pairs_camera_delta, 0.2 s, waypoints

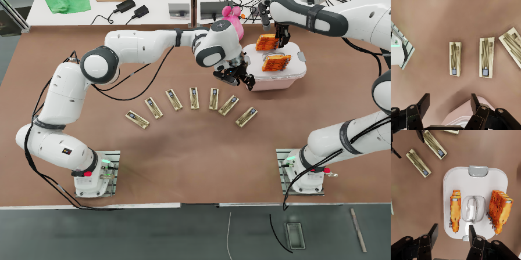R 378 -401 917, 23 35 91, -9 -92 38, 53. L 239 -215 994, 43 46 78, -63 -46 62, 70. Camera 1052, 0 -38 -93

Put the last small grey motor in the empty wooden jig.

R: position x=+0 y=+0 z=+0 rotation rx=-0.1 ry=+0.0 rz=+0.0 grip=-1 | L: position x=+0 y=+1 z=+1 rotation rx=-0.1 ry=+0.1 rz=+0.1 grip=+1
